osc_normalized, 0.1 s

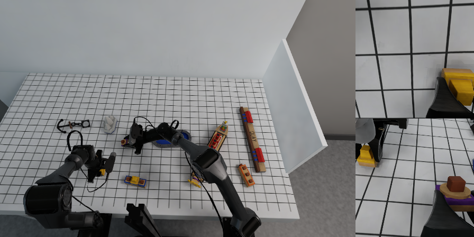R 347 208 68, -4 86 -51, 100 6 1, 31. L 219 316 22, 1 -2 -100, -100 6 -2, 31. Camera -101 -35 988, 54 0 -84, 3 -100 2

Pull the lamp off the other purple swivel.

[0.003, 0.028, -0.052, 0.011, 0.004, 0.007, 0.63, 0.000, -0.001, 0.002, 0.000, 0.000, 0.000, 0.56]
